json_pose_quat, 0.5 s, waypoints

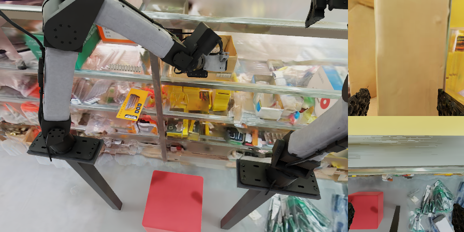R 276 -359 1013, 46 -2 -89, -1 -100 2, 94. L 372 -69 804, 81 -19 -55, -57 -7 -82, 65. Camera -243 -64 1243, 61 10 -78, 16 -99 0
{"right": {"position": [0.276, -0.359, 1.013], "rotation": [0.010, 0.971, -0.001, 0.239], "gripper": 0.094}, "left": {"position": [0.372, -0.069, 0.804], "rotation": [0.256, -0.612, 0.633, -0.399], "gripper": 0.065}}

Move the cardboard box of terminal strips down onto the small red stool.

{"left": {"position": [0.350, -0.071, 0.784], "rotation": [0.188, -0.650, 0.654, -0.339], "gripper": 0.064}}
